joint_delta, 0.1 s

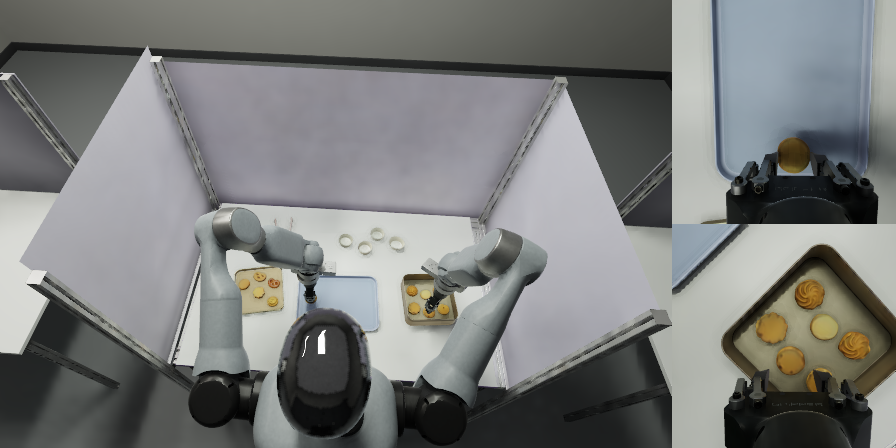R joints -127 -66 32 97 102 -18 -17, 418 -343 64, 0 0 -100, 77 -64 0, 54. L joints 136 81 -56 -94 -87 30 20, 429 96 61, 0 0 -100, -100 -5 0, 38. Camera -142 -19 1387, 56 3 -83, 6 -100 1

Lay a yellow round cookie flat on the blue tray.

R491499503494501503504499 L507505498507497501497496
